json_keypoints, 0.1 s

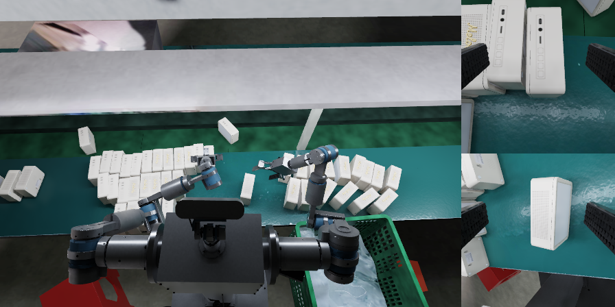R 436 -195 203, 25 48 -85, -16 -84 -52, 92. L 564 73 150, 61 6 -79, 10 -100 0, 92. Camera -185 -38 1352, 54 -1 -84, 1 -100 2
{"right": {"points": [407.0, -252.2, 304.4, 445.3, -148.2, 231.9, 427.4, -242.1, 174.0]}, "left": {"points": [490.4, 65.7, 244.7, 569.2, 17.5, 149.9, 558.1, 128.7, 150.0]}}

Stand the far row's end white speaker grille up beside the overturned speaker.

{"right": {"points": [405.2, -283.7, 314.4, 445.4, -169.4, 260.5, 429.1, -254.1, 187.3]}, "left": {"points": [489.4, 66.2, 242.4, 567.7, 17.2, 147.1, 556.6, 129.9, 147.4]}}
